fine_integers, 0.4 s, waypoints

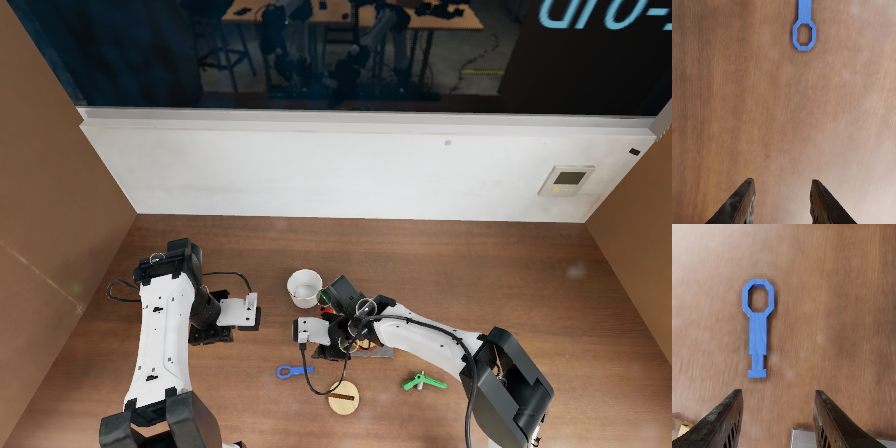R 261 120 96, -2 56 -83, 100 9 4, 33. L 246 299 203, 3 -21 -98, -99 -11 -1, 26. Camera -45 70 889, 66 1 -75, 3 -100 1
26098,11953,9592,-17891,-19836,-5841,3329,24622,29884,20348,22300,-20011,2468,2604

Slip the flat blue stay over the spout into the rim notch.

25245,11676,7057,-18443,-19770,-5062,3400,24611,29908,20338,22300,-20011,2468,2644
